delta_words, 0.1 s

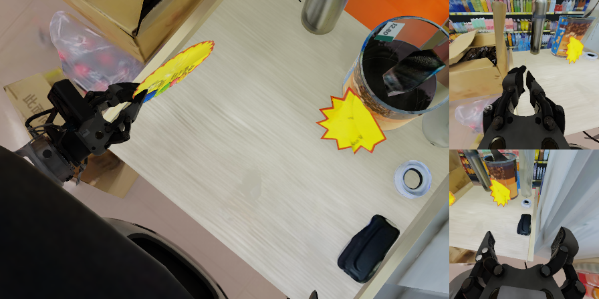R 185 880 -95, 49 26 83, 86 -2 -51, 121. L -129 907 229, 77 4 64, 64 -1 -77, 0. Camera 1023, 0 99 15, 100 0 0

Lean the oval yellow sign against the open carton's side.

L right 2 down 4 away 11 tipnear 6 ccw 4 tipright 6 close 1
